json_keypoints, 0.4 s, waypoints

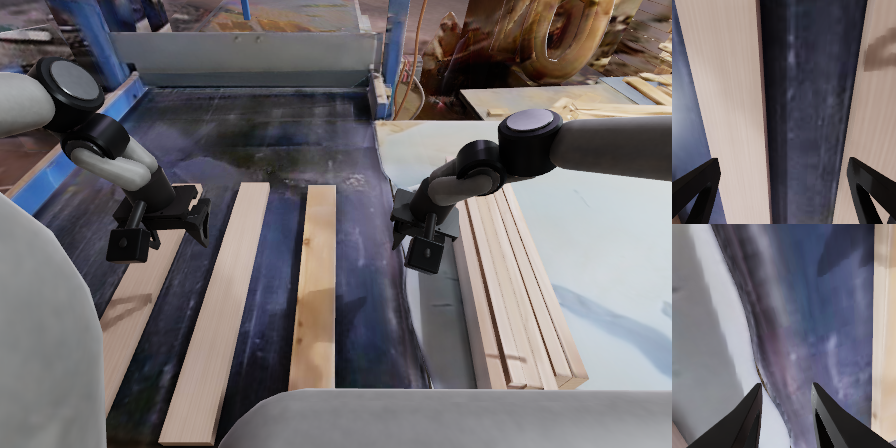R 433 -58 74, 6 21 -97, 22 95 22, 31. L 424 316 95, 0 -7 -100, 0 100 -7, 80. Base. Camera 64 60 505, 70 0 -71, 0 -100 0
{"right": {"points": [426.1, -83.5, 191.4, 427.7, -81.8, 68.8, 438.9, -33.7, 80.1]}, "left": {"points": [424.2, 324.1, 215.0, 423.9, 365.6, 91.8, 424.3, 265.8, 98.8]}, "base": [0.0, 0.0, 0.000]}

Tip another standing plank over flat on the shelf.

{"right": {"points": [432.7, -134.8, 199.9, 432.9, -120.8, 79.3, 443.9, -86.2, 89.2]}, "left": {"points": [424.2, 324.3, 214.9, 423.9, 366.2, 91.6, 424.2, 265.0, 98.9]}}
